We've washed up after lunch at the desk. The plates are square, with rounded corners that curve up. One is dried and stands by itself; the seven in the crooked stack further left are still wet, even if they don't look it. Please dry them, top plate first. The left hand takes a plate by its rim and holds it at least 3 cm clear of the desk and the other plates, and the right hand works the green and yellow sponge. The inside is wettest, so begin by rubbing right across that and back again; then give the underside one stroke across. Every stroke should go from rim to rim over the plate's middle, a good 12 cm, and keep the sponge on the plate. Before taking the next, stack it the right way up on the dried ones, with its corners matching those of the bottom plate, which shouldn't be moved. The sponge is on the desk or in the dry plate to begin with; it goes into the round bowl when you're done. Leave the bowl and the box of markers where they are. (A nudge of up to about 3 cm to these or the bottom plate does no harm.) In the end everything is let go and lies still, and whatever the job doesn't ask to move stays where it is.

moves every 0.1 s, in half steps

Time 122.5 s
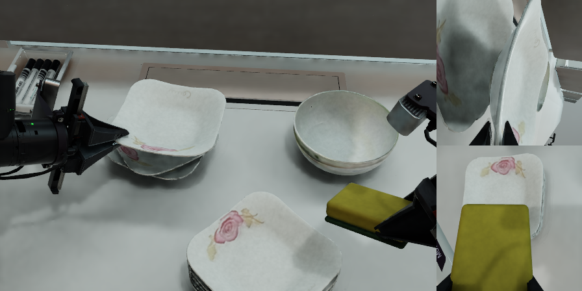C547 R543598317441579517563530572047 L471624369575546548539411525010

R490504501502498494490 L540450447501528514491
R490504501500498494490 L542450445501528514491
R490504501 L542454441499526516491
R488506501500498494490 L544452439499526518491
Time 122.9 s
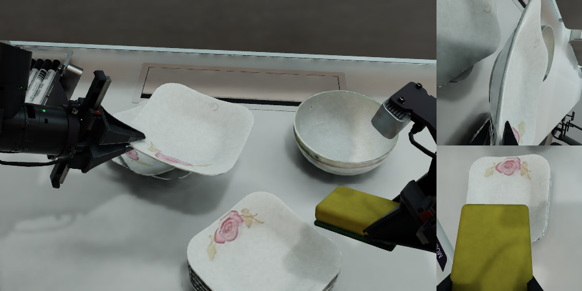C547 R541599316442580516561530573047 L479616359577554535551416519010

R494504502 L527466462503518512491
R494504502 L523468462503518512491
R492504503 L529464454501520514491
R490506503502500496490 L540450441501524516491
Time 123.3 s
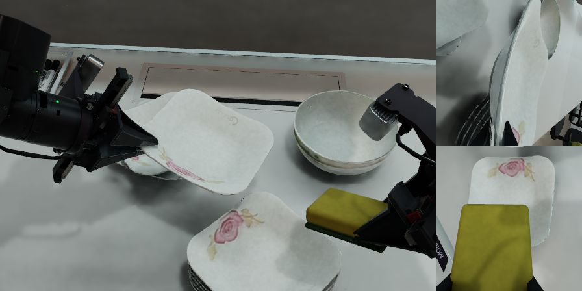C547 R538599316443581515561529574047 L484610352575561527560421513010

R496506502 L529462458501518510491
R494504502502500494490 L523468458501518512491
R492504501502500494490 L525466456499518514491
R492504501 L533460452499522514491
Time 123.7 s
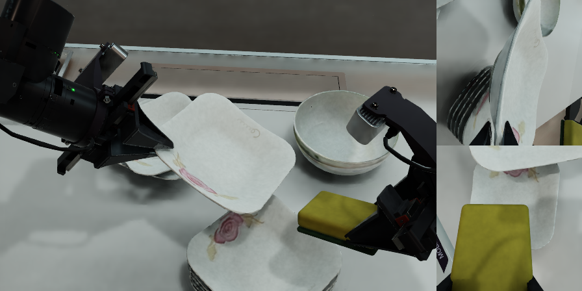C547 R537600316444582514560528575047 L488604346572567520567426507010

R496504504502500496490 L525470460499518510491
R498504504 L516482469499514510491
R498504502 L512484473499512508491
R498502504 L514480475498512506491
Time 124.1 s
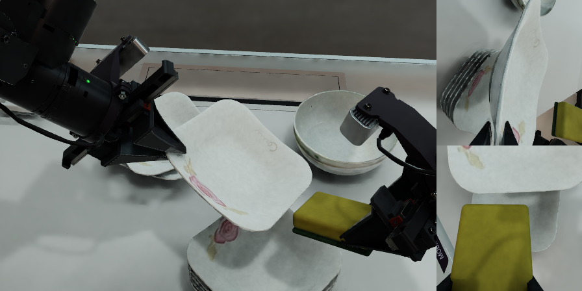C547 R535600316444582514560528575047 L493599339569571512572431501010

R498502504 L512482477498510504491
R498504504 L511486481500508504491
R500504504502500496490 L509488483500508504491
R500504504 L509488485498508502491
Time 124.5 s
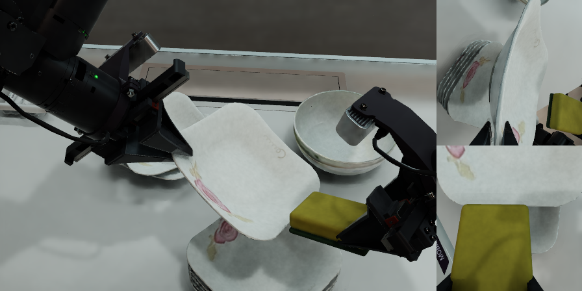C547 R535600316444582514560528575047 L495597337567574509574433498010

R500504502 L509488483498508502491
L509488483498508502491
R502502504 L507490487500506502491
R502502504 L503494492
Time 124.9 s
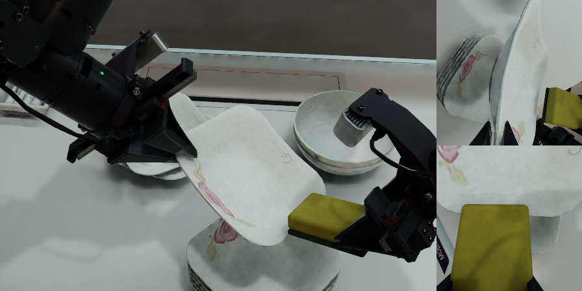C547 R534600315445582514559528576047 L496596335566575507575434497010

R502502504 L502496494
L502494494
L502494494
L502494496
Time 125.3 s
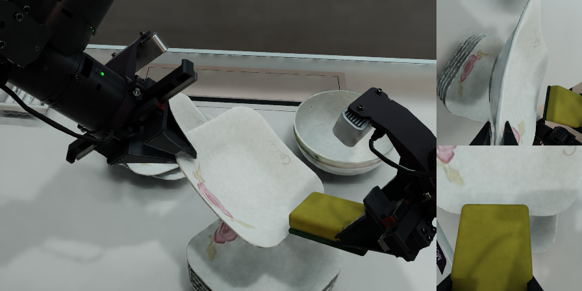C547 R535600316446583514560527575047 L496596335565575507576435496010

L502494496
L502496496
L502498496
L502498498
hold
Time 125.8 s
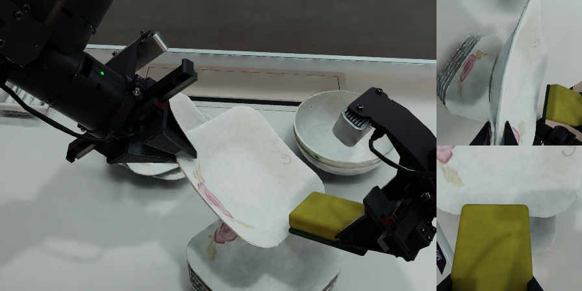C547 R535600316446583514560526575047 L496596335566575507576435496010

hold
hold
hold
hold
R494504504498500494490
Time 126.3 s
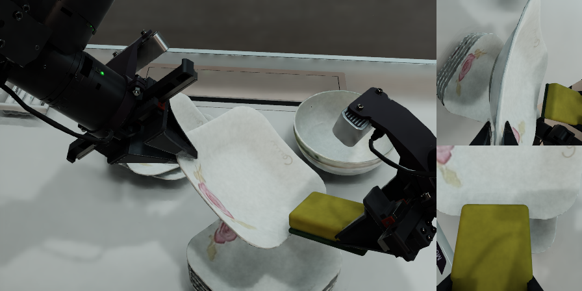C547 R534600316446583514560526575047 L496596334566575507575434496010

R487508509493498488490
R488512507493500490490
R494514502496500494490
R487512509
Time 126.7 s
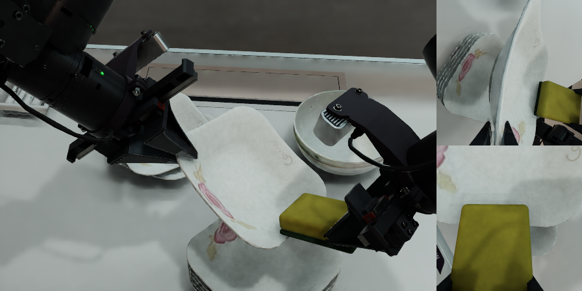C547 R532602317450586512561525575047 L496596334566575506575434496010

R475514518
R458514533
R447512544 L504496500
R445498550 L504494500
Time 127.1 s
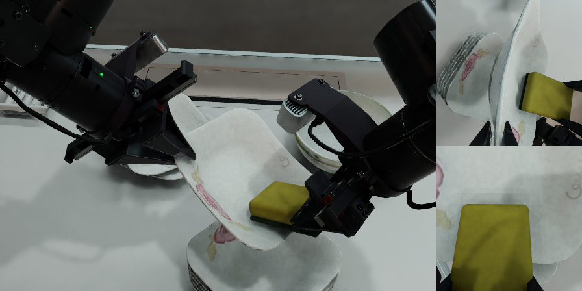C547 R524604324450586512561525576047 L495597334565576507576435496010

R450486552 L504496500
R464484535 L508494497
R466484532 L506494496
R463478539 L504498496
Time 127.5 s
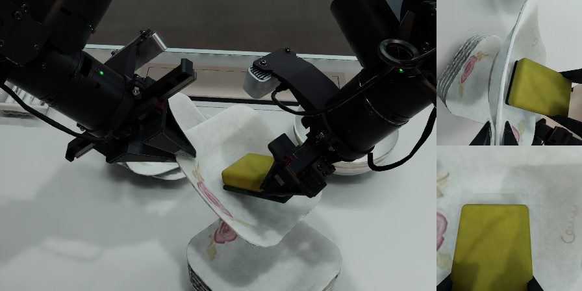C547 R517600332451586512561525575047 L495596335565575508576435496010

R466484534 L504498496
R472474532 L504498496
R472458536 L504498494
R476456532 L502498496
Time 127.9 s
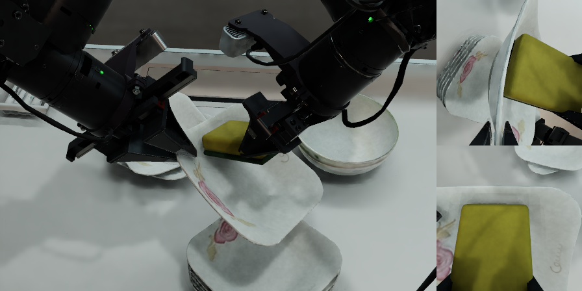C547 R512594339451587512562525575047 L496596335566575508575434496010

R480462525 L502500496
R490494507502500504490 L500500496
R499524488
R512544471504500506490
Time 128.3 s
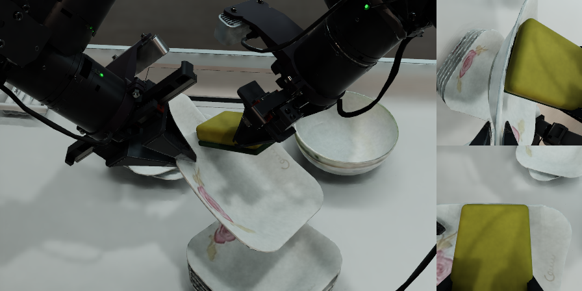C547 R511593339450586512561525575047 L495596333565576505576435497010

R520554465504502506490 L503496508
R512538477 L503496510
R520526475 L503496508
R537526457 L501496508
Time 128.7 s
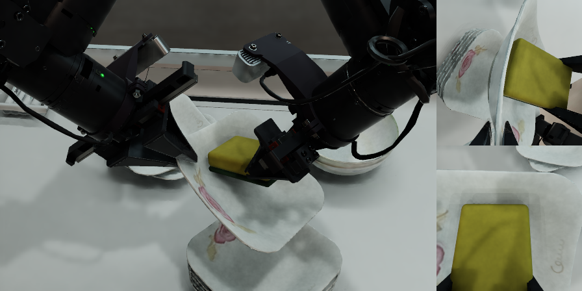C547 R515599334447583516562524575047 L496596333566575505575434496010

R535524459 L501498508
R537528455494498496490 L497498508
R543532449496496496490 L496500506
R537526455496498496490 L496502504
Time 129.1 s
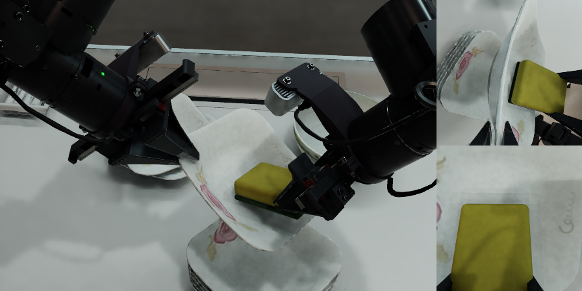C547 R522602326447583517562524575047 L496596334567574505574433495010

R543516457496498496490 L496502504
R553508450494498496490 L496502504
R553500450494498496490 L496502504
R541496459494496496490 L494506500
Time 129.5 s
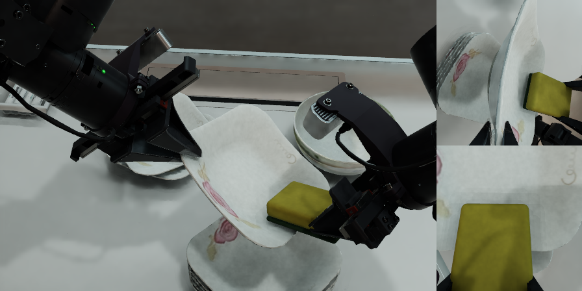C547 R530602320448583517562524575047 L497595334568573506574433494010

R538486467494496496490 L494508500
R534474472494496498490 L494508500
R529470484506498502490 L492502503498496502491
R524472494516498505490 L490496503498494498491
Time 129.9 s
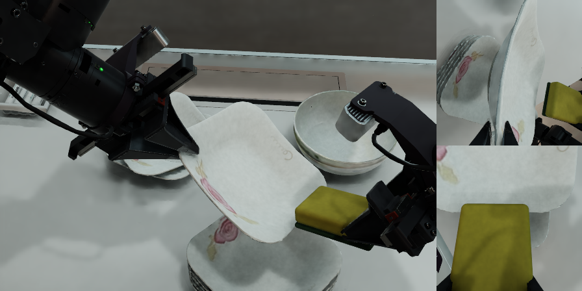C547 R537598316449584518562522575047 L496595335567574508574433496010

R518478505527498508490 L490486503500492494491
R515482513533496510490 L492480503499490490491
R511484519539496509490 L494476502497490486491
R510486523541496509490 L494474502495490484491
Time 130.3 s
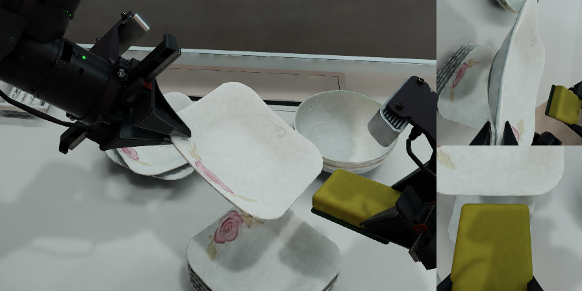C547 R540596318445577534562509578047 L494590337571569514570428500010

R506488528541496509490 L494470502495490482491
R502486532543494509490 L494468502497488482491
R496484534543494511490 L494466502497488482491
R493484537543494513490 L494464502497490480491
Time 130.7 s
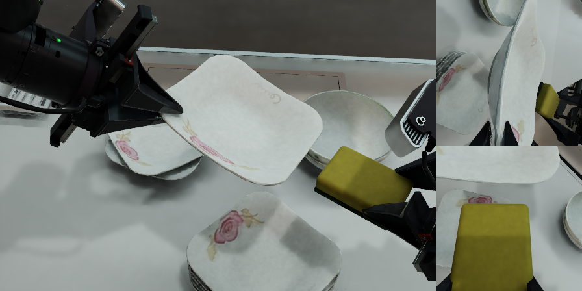C547 R541595323441563550560493580047 L492583339576561521561421506010

R487482539543494515490 L496466502495492480491
R483478541543496515490 L496468502495492480491
R479474544545496517490 L496468502495492480491
R475472546543496519490 L496466502495492480491
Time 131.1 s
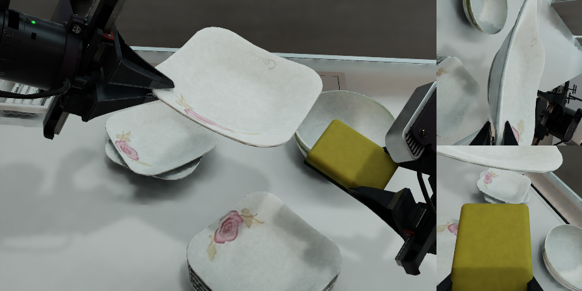C547 R539594330435544562560479577047 L491577341581552525551415511010

R469468546544492521490 L498466504497494480491
R467464544544492523490 L498468504497494480491
R480470527531494516490 L500482500497496486491
R482470523527496514490 L500484500497496488491
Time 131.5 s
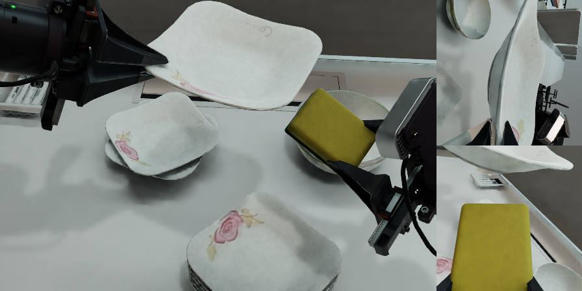C547 R534591336430524567560470574047 L490571342585545529542410514010

R480472523525494514490 L502486500497496490491
R480476523525494516490 L500484502497496490491
R487478515519496511490 L500490500498498494491
R489478511517498511490 L500494498
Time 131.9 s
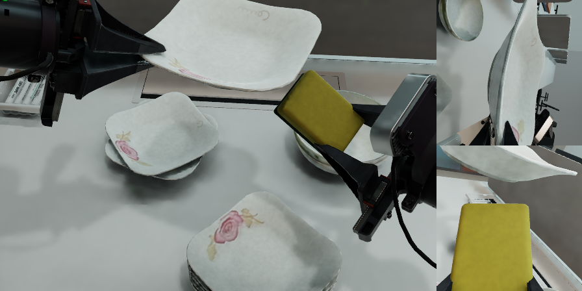C547 R531589339426511567560466572047 L490569343586541531537409516010

R489482511515496509490 L502498498
R489484511515496511490 L500496498498500498491
R491482511515498511490 L500496498
R491482509515498509490 L500496498
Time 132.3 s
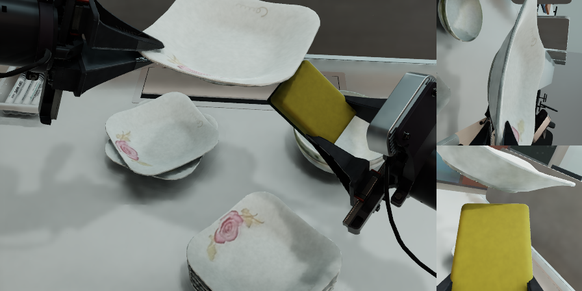C547 R529587341425502566561464571047 L489568343586540532536409517010

R491482509515498509490 L502494498
R494486506510498505490
R498490504506500504490 L502502498
R500492502 L502506498
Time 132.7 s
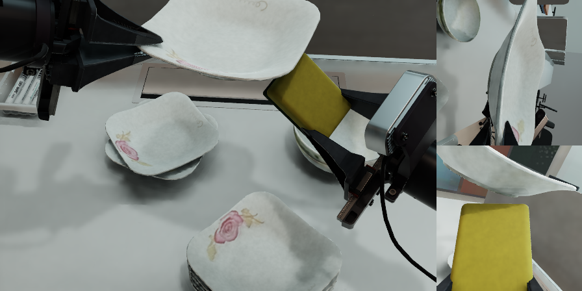C547 R528586342424495565561462570047 L489566343586540532536408517010

R500494502 L502506498
R500496502 L504506498
R502496502 L504506498
R502496502 L502504498
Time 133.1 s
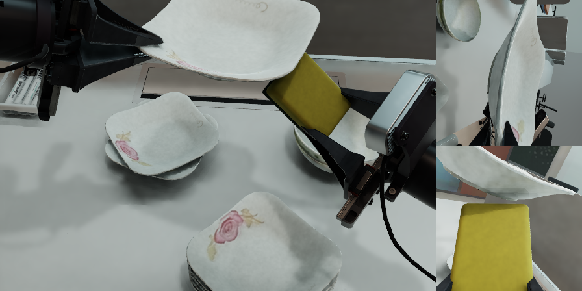C547 R528585342424495564561462569047 L489567343586540532536408517010

L502504498
hold
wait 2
R500490506498500502490
R499480510496500502490
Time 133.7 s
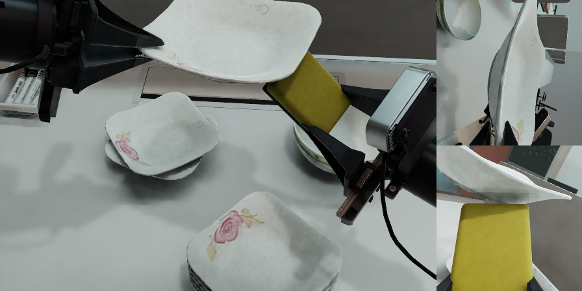C547 R528584343424494564562463569047 L489567343586540531536408517010

R499474508
R500476504
R484500501502508506490
R464522503509514511490
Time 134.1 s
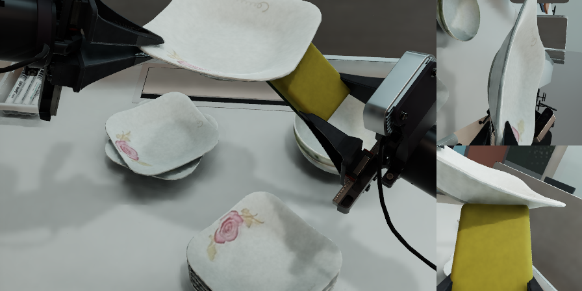C547 R526583344426493567565465568047 L489567343586540532536408517010

R450528504513520517490
R448518504515522519490
R452498505517524519490
R454486505517524519490
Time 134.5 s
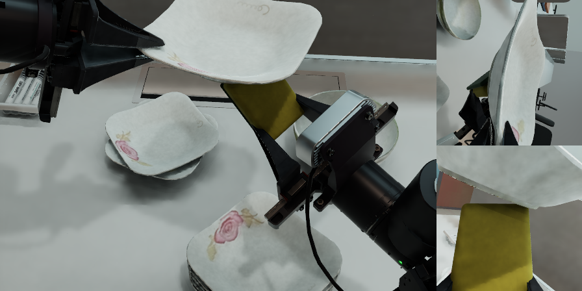C547 R515588345436482575576468557047 L489567343586540531536408517010

R458484507515526519490
R461484509515526519490
R450482508511526513490
R438482506505526508490
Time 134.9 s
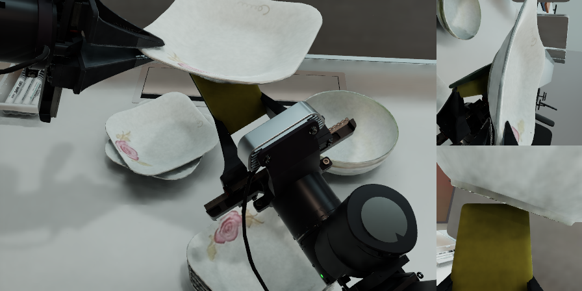C547 R505588347451473583586473543047 L489567343586540531536408517010

R458484501502516504490
R468490498500516502490
R466490498500518502490
R456494499498522502490
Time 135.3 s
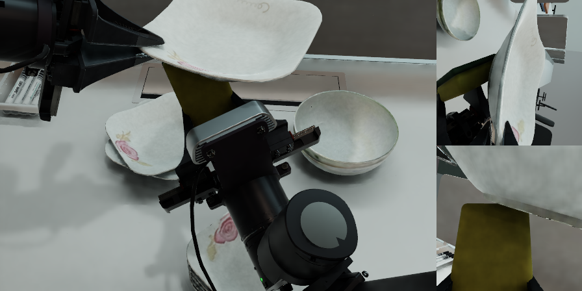C547 R498587347462474589592476532047 L489567343586540531536408517010

R456494499498522500490
R454478499496522500490
R448464498496522500490
R442450498498520502490 L502502496
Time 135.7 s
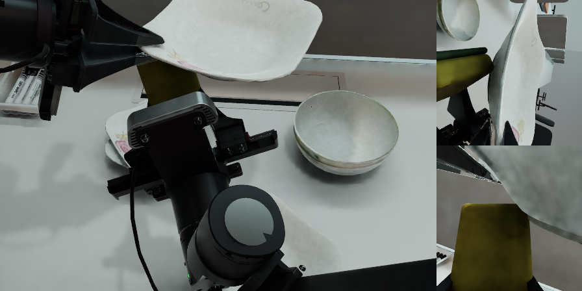C547 R490586348475477594595477519047 L489567343586539531536408516010

R446448500498524502490
R468494502498518500490 L496500504
R482530497500508498490 L496502506
R501552482488492495490 L501504512504490496491
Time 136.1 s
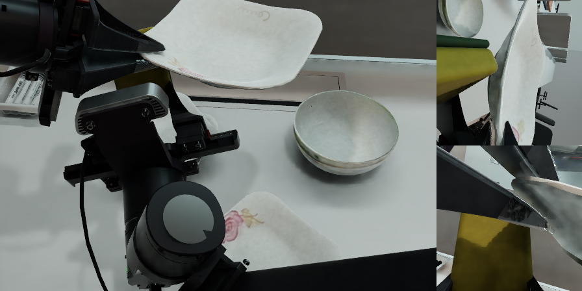C547 R483583348486477596597479510047 L490568342586541530537409518010

R507550463475478492490 L507502516507486491491
R516534445472468494490 L511504519511480491491
R520530436472466496490 L513502519517480491491
R511524457480476495490 L509496515516486493491
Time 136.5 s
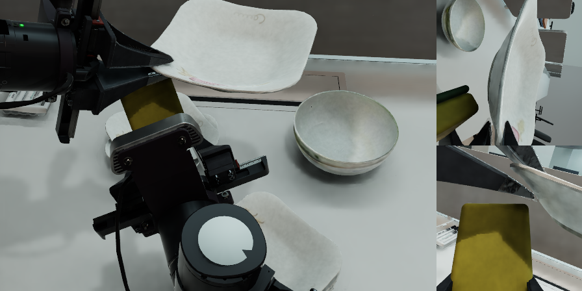C547 R487591339471493595594477527047 L491573345583538540533408520010

R517518457482476495490 L507502518518488499491
R528518446480472495490 L509510517522488502491
R527510454484476497490 L509508513520490505491
R529508456482474497490 L507514512525494510491
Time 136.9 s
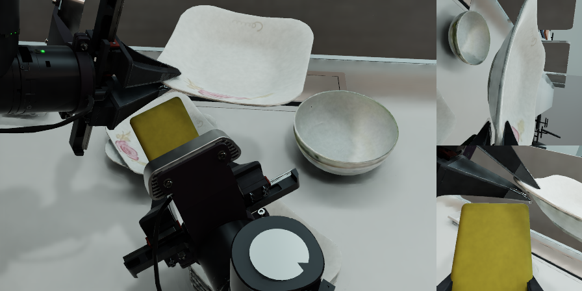C547 R493593330456505590588480544047 L492579347579538548535408515010

R539510449480470495490 L509522509531500516491
R531506458484474497490 L507518508527500514491
R535510461478476496490 L508524499521508515491
R547512459472474494490 L512532493517516515491
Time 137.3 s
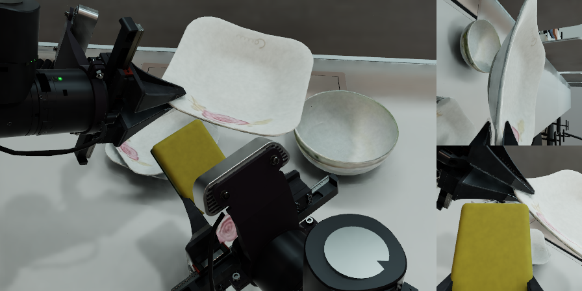C547 R501592323443515581580486559047 L493586347576541550545411504010

R540508467478480496490 L512526493511514511491
R542516471472486494490 L515532479501524508491
R556518472463488493490 L516538469494532506491
R545506479472492496490 L514532471494528504491
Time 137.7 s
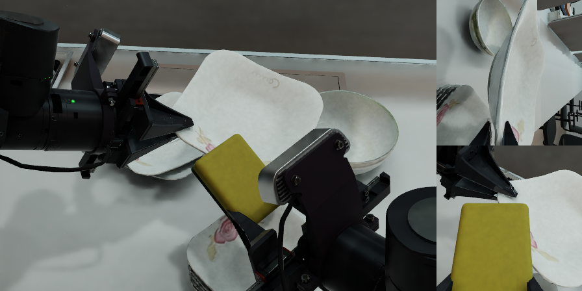C547 R511592319438529573575495566047 L495595343579547538551414499010

R545512481470494494490 L512536467490528501491
R557516482463496493490 L513538463488530497491
R547508487472498494490 L512528469490526497491
R545512485469494492490 L512530465490524495491
